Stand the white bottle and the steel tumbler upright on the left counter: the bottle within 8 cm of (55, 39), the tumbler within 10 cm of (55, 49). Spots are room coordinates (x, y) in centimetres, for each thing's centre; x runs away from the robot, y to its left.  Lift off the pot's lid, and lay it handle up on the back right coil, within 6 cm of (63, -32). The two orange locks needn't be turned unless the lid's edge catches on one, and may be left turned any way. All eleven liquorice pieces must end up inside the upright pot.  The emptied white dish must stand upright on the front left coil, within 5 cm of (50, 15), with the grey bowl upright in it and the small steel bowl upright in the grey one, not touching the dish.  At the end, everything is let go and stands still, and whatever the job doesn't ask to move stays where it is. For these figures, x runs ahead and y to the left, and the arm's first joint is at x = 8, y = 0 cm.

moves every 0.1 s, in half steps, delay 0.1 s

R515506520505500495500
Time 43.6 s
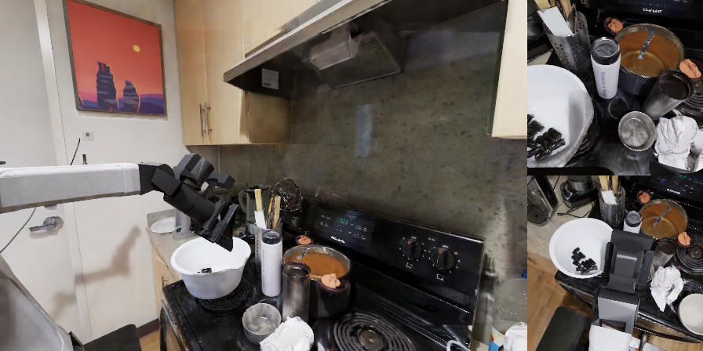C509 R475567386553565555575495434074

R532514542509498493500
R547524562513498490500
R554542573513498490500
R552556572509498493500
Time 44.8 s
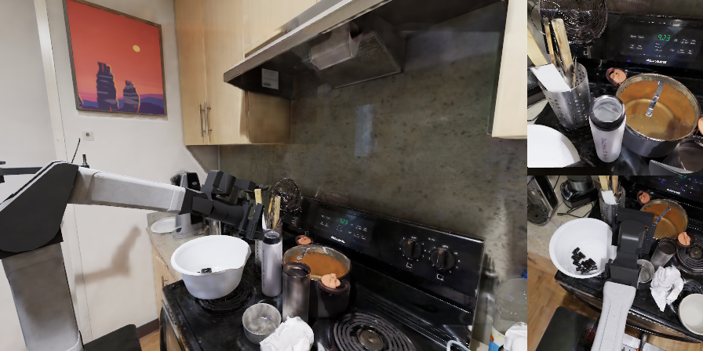C509 R496571410562541567575495434074

R511544533
R510544527502496502500
R507546525
R507546523
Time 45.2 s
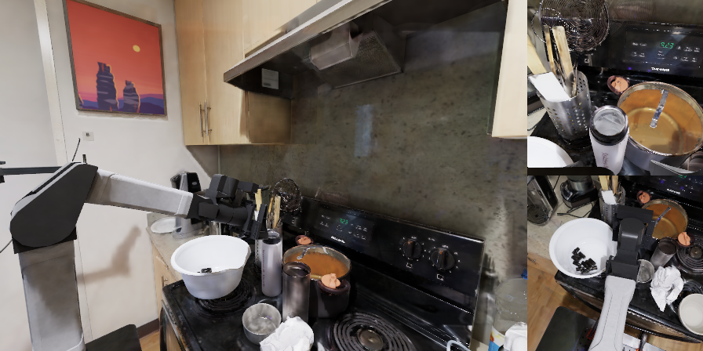C509 R499571415563536569575495434074

R505548522499496504500
R505546522
R505542524501496504500
R500542518499496504500
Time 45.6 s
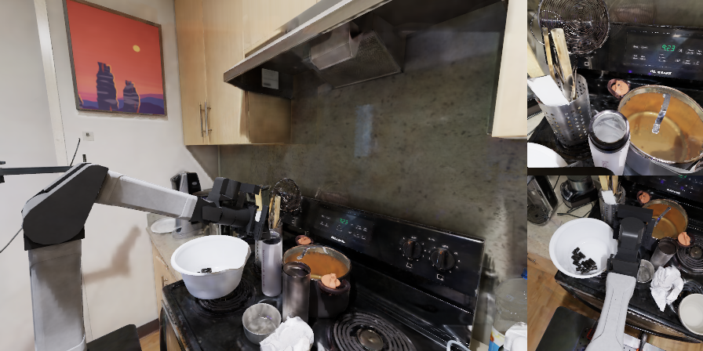C509 R501573417563534570575495434074

R498540514497498506500
R495538511495498507500
R493540509495498507500
R495540509495498507500
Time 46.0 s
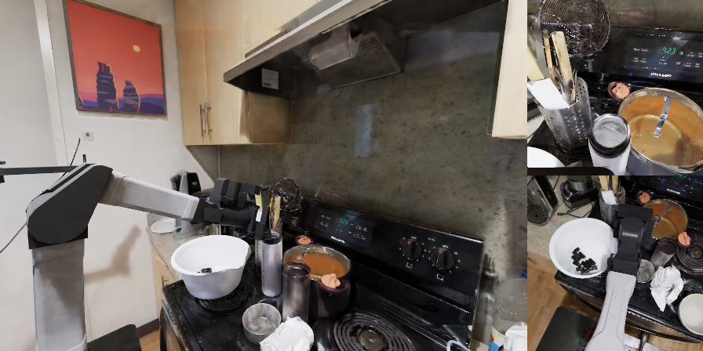C509 R501573418563532570575495434074

R495542507495498507500
R495540505495498507500
R494528501495498507500
R494518499
